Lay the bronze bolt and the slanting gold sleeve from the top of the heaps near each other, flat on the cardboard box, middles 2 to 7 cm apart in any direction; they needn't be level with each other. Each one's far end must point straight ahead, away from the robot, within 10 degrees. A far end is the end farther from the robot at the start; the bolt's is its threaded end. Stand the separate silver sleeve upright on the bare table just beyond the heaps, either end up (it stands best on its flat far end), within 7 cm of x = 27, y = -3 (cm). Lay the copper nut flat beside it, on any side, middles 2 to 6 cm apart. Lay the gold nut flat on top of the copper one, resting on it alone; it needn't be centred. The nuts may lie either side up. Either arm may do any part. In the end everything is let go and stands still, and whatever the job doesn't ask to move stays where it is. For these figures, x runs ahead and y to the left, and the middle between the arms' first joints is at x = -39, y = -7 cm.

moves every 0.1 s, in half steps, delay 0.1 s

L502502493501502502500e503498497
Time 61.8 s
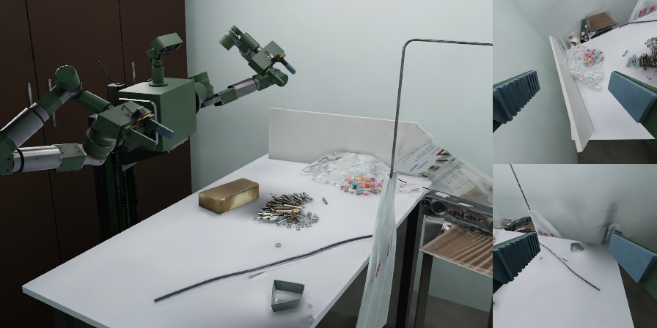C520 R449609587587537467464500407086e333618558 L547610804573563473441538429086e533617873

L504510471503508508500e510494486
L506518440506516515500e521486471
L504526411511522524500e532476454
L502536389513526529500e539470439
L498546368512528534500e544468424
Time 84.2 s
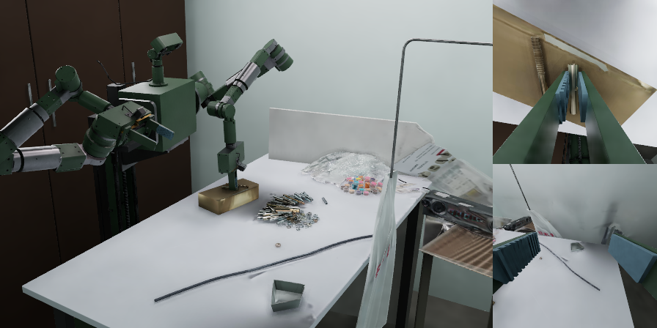C520 R449609587587537467464500407086e333618558 L491694707505600499466500406011e528575764

L499502498497502499510
hold
hold
hold
hold
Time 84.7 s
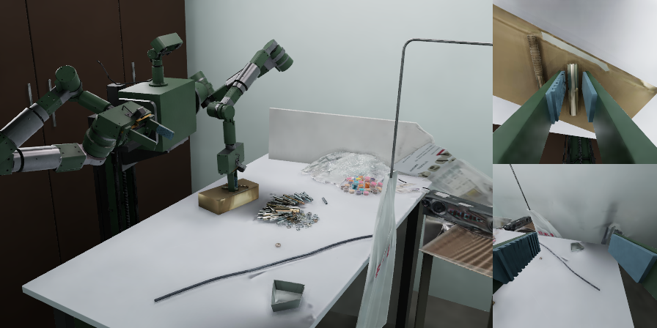C520 R449609587587537467464500407086e333618558 L491695707505600498465500406021e528574764

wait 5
L500486500
L500472500
L513460500499504498500
L526454501497508497500
L554472501491516493500
L577494501486524490500
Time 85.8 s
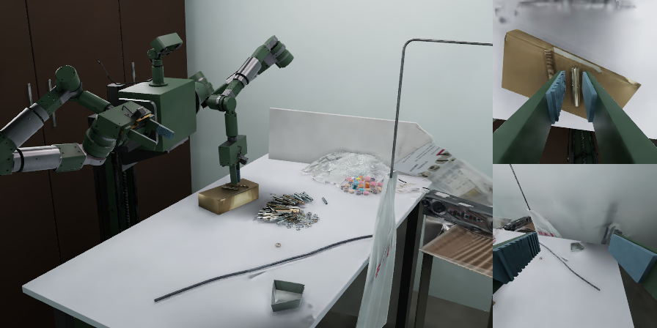C520 R449609587587537467464500407086e333618558 L497687707508600494458498409021e530572771

L586504502485528488500
L586504502485528488500
L585504501485528488500
L586506502484528487500
L584506503483530487500
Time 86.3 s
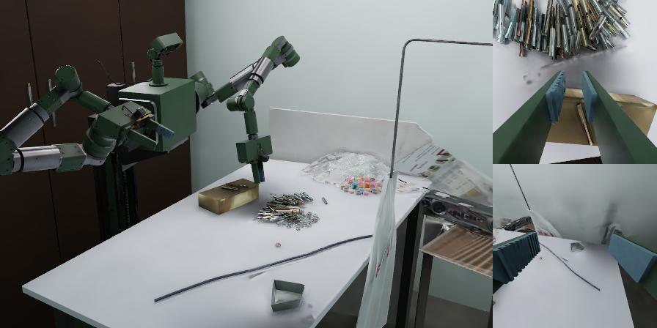C520 R449609587587537467464500407086e333618558 L518687707515597479437493423021e538575787

L584506503483530489500
L584506503485528488500
L586506502485528488500
L586506502485528488500
L585506505483528489500
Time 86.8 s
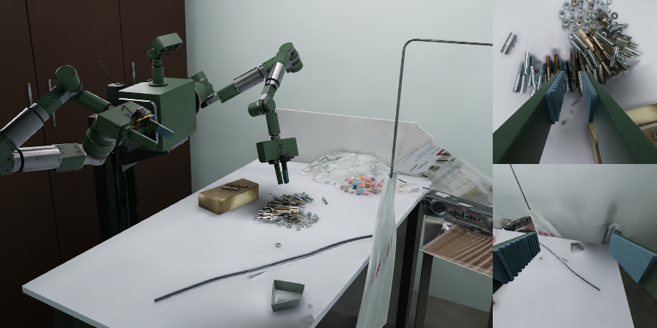C520 R449609587587537467464500407086e333618558 L542689707517590459415493448021e547585809

L584506503483528489500
L586506502485528488500
L582506504485526488500
L576504504486524490500
L568506505488520492500
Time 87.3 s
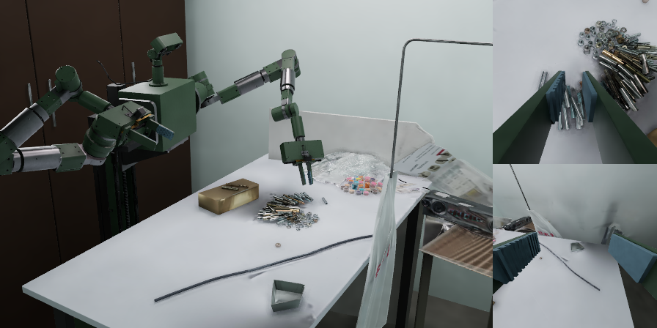C520 R449609587587537467464500407086e333618558 L564690708513581443403498474021e550594823

L561506503489518493500
L546518502492514496500
L532528501493508498500
L515532501
L504530500
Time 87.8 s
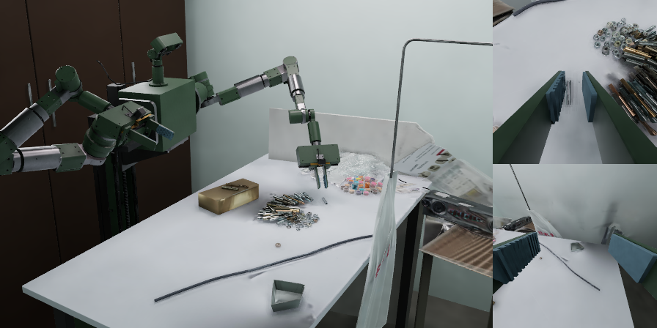C520 R449609587587537467464500407086e333618558 L575695708510576436401501485021e551601827

L500520500
L500514500
L500506500
hold
hold
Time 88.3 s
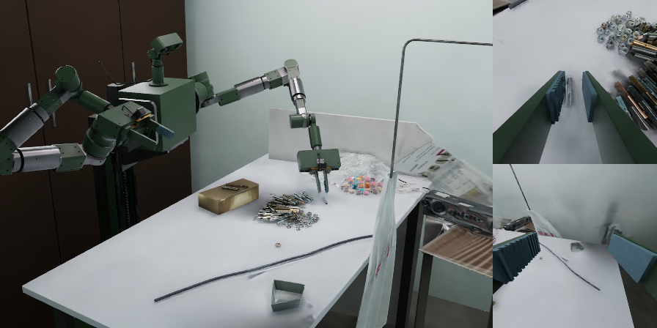C520 R449609587587537467464500407086e333618558 L575698708510576436401501486021e552604827

hold
L505516502
L510530503
L508532504
L505528502
L503524501
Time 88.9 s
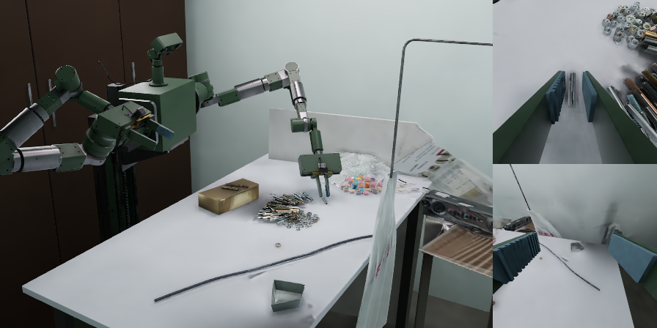C520 R449609587587537467464500407086e333618558 L576703709510576436401500485021e552607827

L501522502
L500516500
L500510500
L500504500500502500479
L500502500500502500479
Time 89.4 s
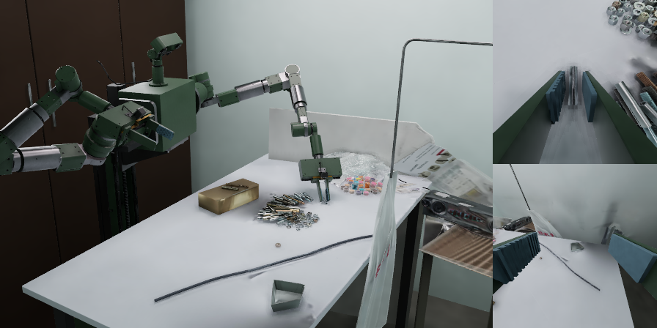C520 R449609587587537467464500407086e333618558 L577707709509576436401501486011e553609826

L500502500500500500490
L500500500500500500490
L500500500500500500490
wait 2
L500492500
L500484500
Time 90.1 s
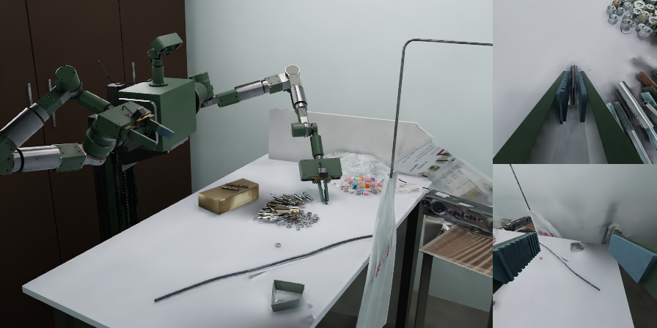C520 R449609587587537467464500407086e333618558 L577707709509576436401500486010e553609826

L500470500
L500454500
L502452499
L502458499
L500478500
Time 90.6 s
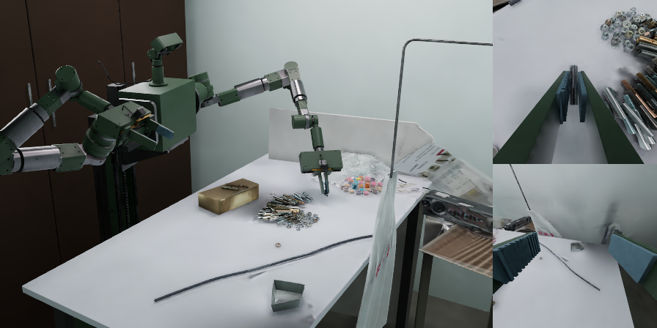C520 R449609587587537467464500407086e333618558 L577697709509576436401500486010e552606828

L500492500
hold
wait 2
L500500494506508493490
L501500487512514487490
L502498476522524479490
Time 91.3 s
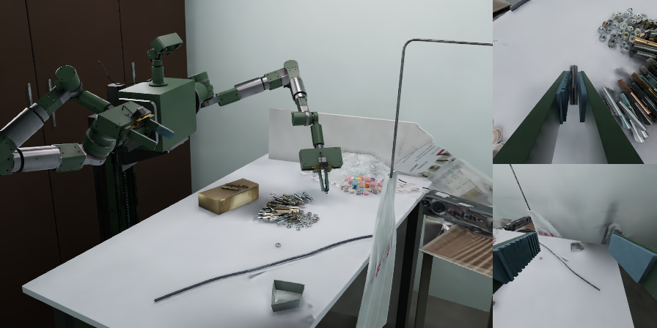C520 R449609587587537467464500407086e333618558 L577696708509579439401505491010e552603824

L502498470528532471490
L498496467531536467490
L499498468534540466490
L501496468534540464490
L501498468534540464490
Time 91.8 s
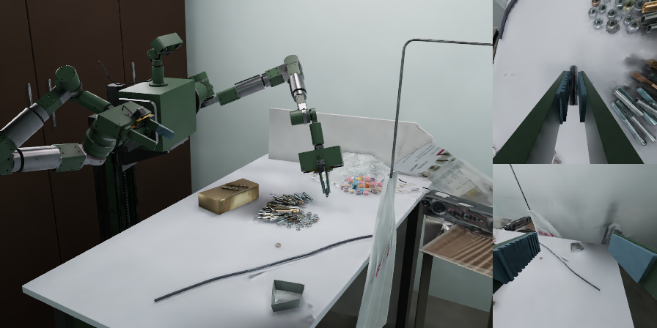C520 R449609587587537467464500407086e333618558 L577696700518590459410531530010e550595804

L502496470534540464490
L500496470534538464490
L502498471534540464490
L502498471534540466490
L502496471534538464490
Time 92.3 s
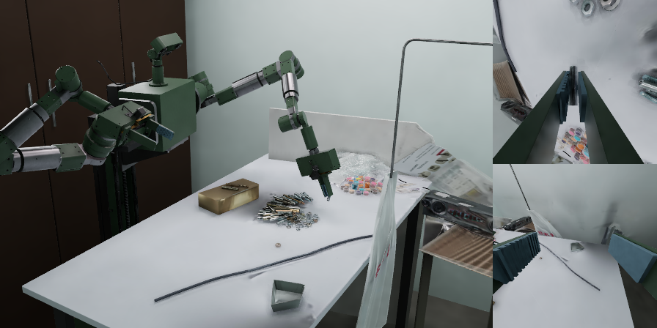C520 R449609587587537467464500407086e333618558 L578695693536591478441540570010e543588781

L500496470534540464490
L501496468534540464490
L501496468534540464490
L501496468534540464490
L501496468534538464490
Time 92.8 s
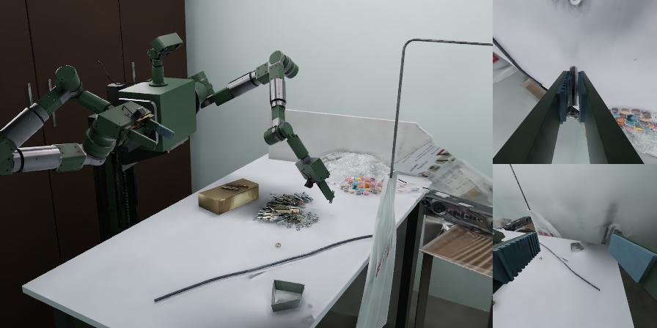C520 R449609587587537467464500407086e333618558 L578694685559580487484527595010e533586761

L501500468531536467490
L502504470528534471490
L501516474523528476490e488534466
L498526477520522480490e499546475
L498538488511512490490
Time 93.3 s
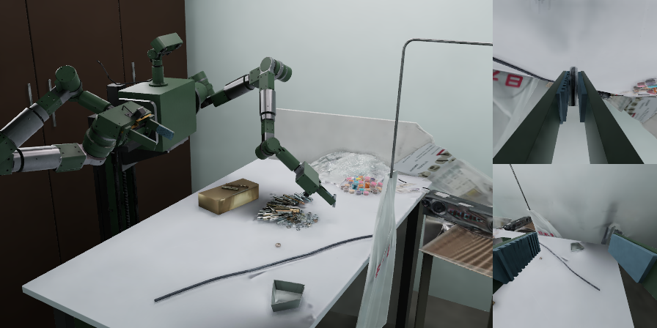C520 R449609587587537467464500407086e333618558 L579696678574565486515503599010e526590749

L497542492505506496490
L499532498
L497522499e521536509
L500510500e522526513
L501506502
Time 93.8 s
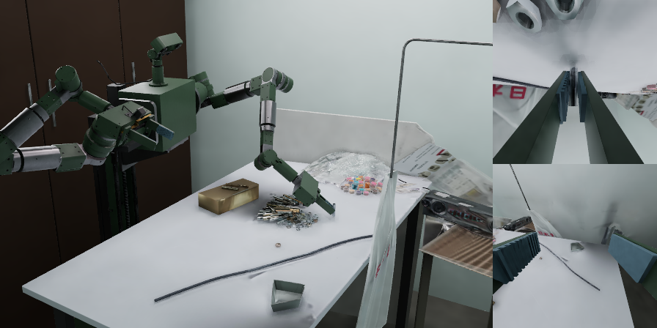C520 R449609587587537467464500407086e333618558 L579703677575564486518500598010e528598747

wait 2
L500502500
L500504500
hold
L500504500e517520513
L500506500e520526514
L501506502
L500500500
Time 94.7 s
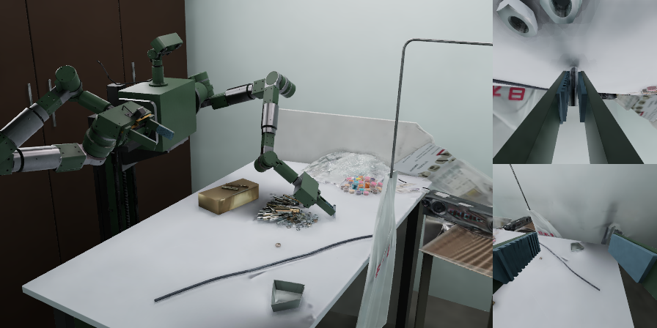C520 R449609587587537467464500407086e333618558 L580704677576564486518500598010e531602749

hold
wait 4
L500500500500500500522
L500500500500500500522e507508506
L500500500500500500513e507506506
L501500502
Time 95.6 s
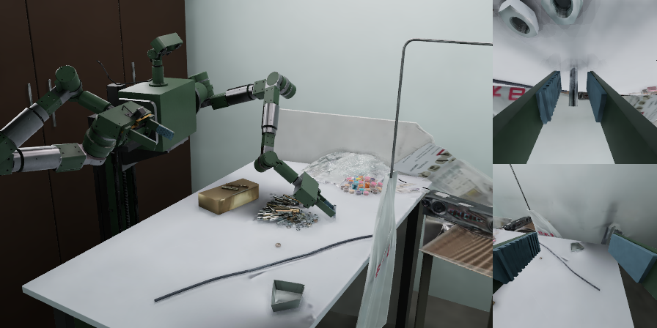C520 R449609587587537467464500407086e333618558 L579704677575564486518500598032e531602750

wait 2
L485488501
L470476505
L466468506
L468468505e504486511
L478478504e509498512
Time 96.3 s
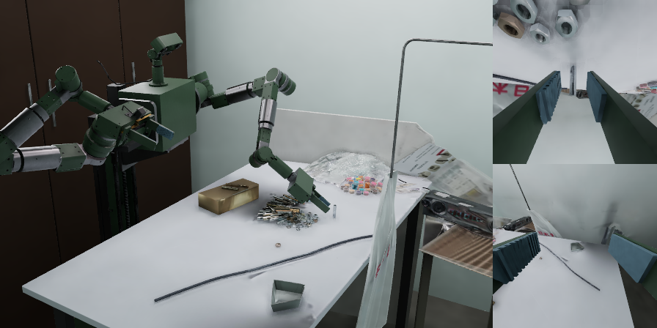C520 R449609587587537467464500407086e333618558 L574699678575564486518500598032e531599751

L487486505
L492494503
hold
hold
hold
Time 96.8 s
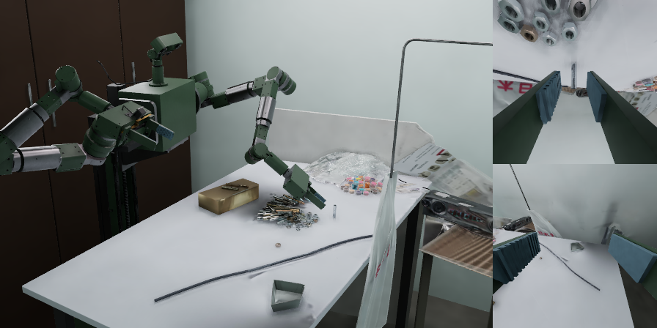C520 R449609587587537467464500407086e333614559 L571697679575564486518500598032e532596753

R513514506501498504500 L496482506
R528528513503498508500 L490466512
R546548521502496512500 L487444528
R558564525502494516500 L485430542
R566576529503494520500 L496426559
R570580534504494522500 L506430574
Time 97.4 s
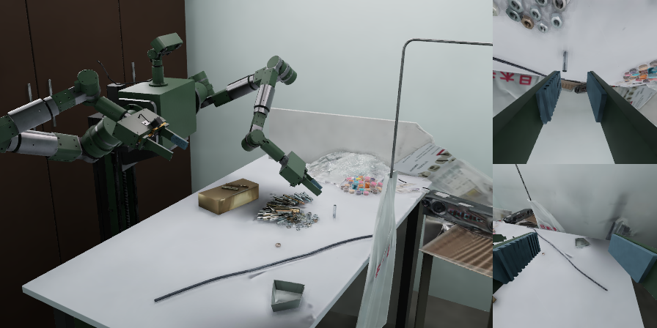C520 R462621593584546471468500405086e338592564 L567684688575565486519500598032e533586762

R570584534502492523500 L517438586
R572584533502492523500 L522444588
R573584535503492525500 L520450584
R573584535503490525500 L521454580
R571582536504490522500 L519460570
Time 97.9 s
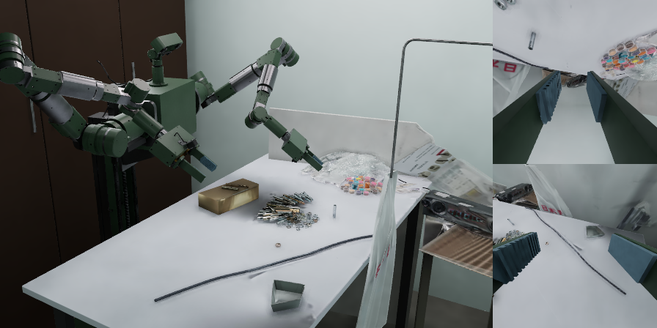C520 R479639601576560477473498404086e367557570 L571671708575564486518500598032e536574781

R571582536504492522500 L516464560
R571582536504492522500e670480521 L511472547
R571582536503492520500 L510476539
R573580535503492520460 L507484525
R573580537504492522460 L506490515
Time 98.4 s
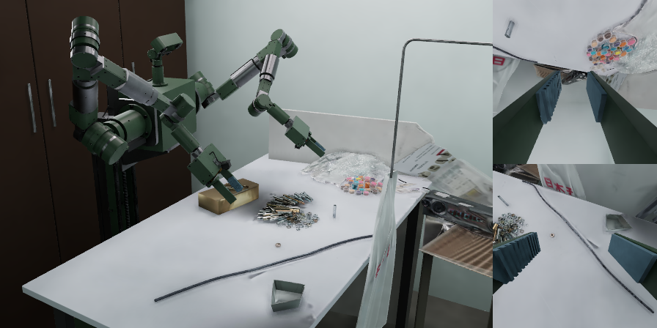C520 R500661611564575486482497402070e413551575 L575663722575564486518501598032e537569797

R571580536504494522460 L503496508
R571580536505494519476
R569578536505492519489
R569578536505492519500
R563572532504494518500
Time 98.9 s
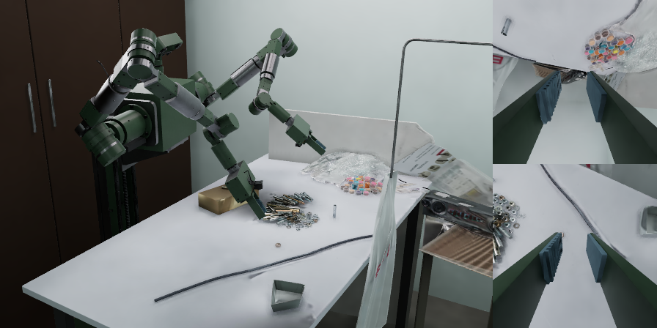C520 R520681620550586493489498401030e442560580 L575663722575564486518500598032e537568799

R555566529504496516500
R539562520502498512500
R524560514503498508500
R512554510
R506548504
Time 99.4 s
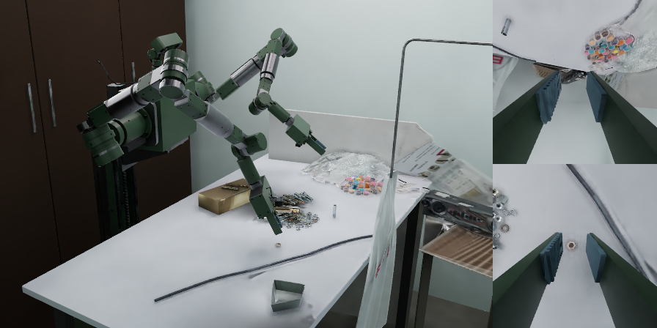C520 R529697624543590496492499400029e457571584 L575663722575564486518500598032e537568799

R501534502
R500520500
R500510500
hold
hold
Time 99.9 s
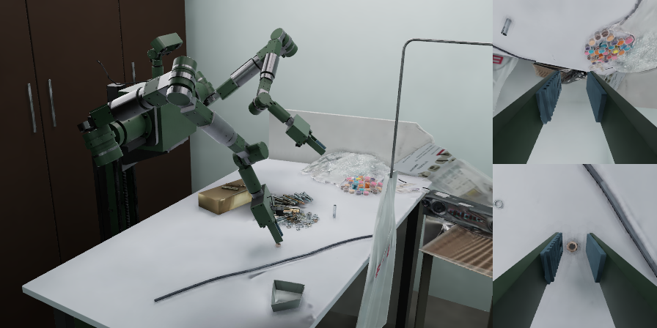C520 R529702625542590496492499400029e461575584 L575663722575564486518500598032e537568799

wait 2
R503508503501504502500
R504518505501508502500
R501522504
R501520502
R500514500
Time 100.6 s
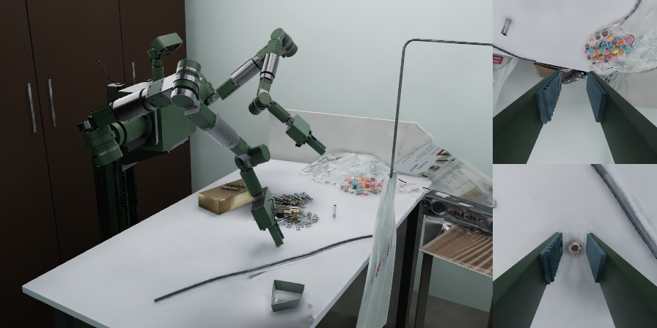C520 R530706625542591495489500401029e464577586 L575663722575564486518500598032e537568799

R498510501
R500506500498500501471
R500502500498500501471
R500500500500500500486
R500500500500500500486
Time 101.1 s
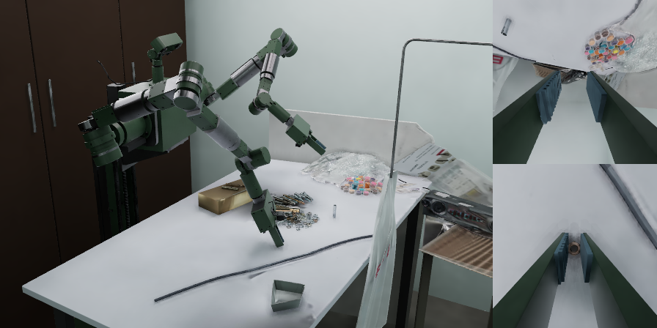C520 R530707626542591495489499401015e464578587 L575663722575564486518500598032e537568799

R500500500500500500486
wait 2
R500494500
R500488500
R500480500
R500472500
R500470500
R500470500
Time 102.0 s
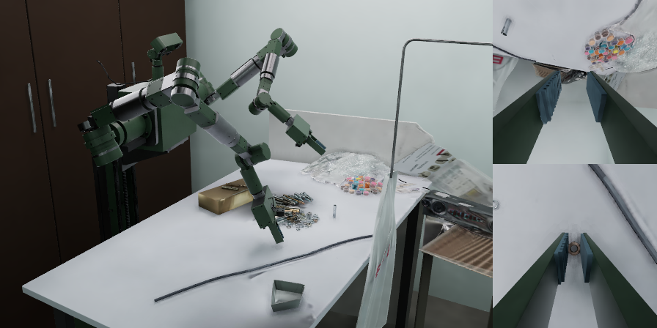C520 R530703626541591495489499401015e463576586 L575663722575564486518500598032e537568799

R502484499
R502496499
hold
hold
R513500512
R528498524
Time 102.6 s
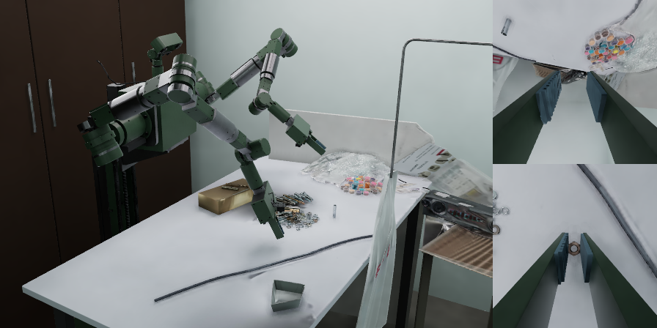C520 R531699626541591494488499401015e463575588 L575663722575564486518500598032e537568799

R546500545
R559500557
R569500566
R575502570
R576502574
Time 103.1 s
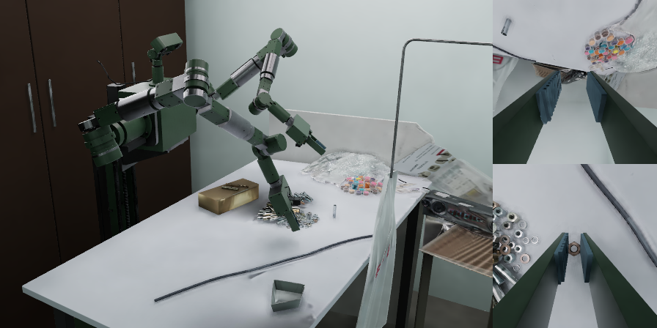C520 R546699639542591494489499401015e471580596 L575663722575564486518500598032e537568799

R576502574
R574502573
R571502572
R564502564
R557502558
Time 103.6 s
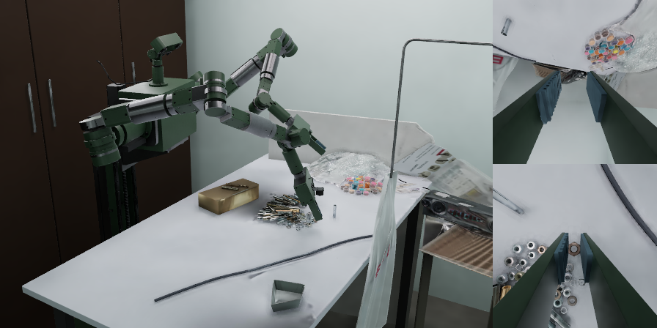C520 R567699658542591494489499401015e482592613 L575663722575564486518500598032e537568799

R548506549
R539510541
R525522527
R513532517
R505532507
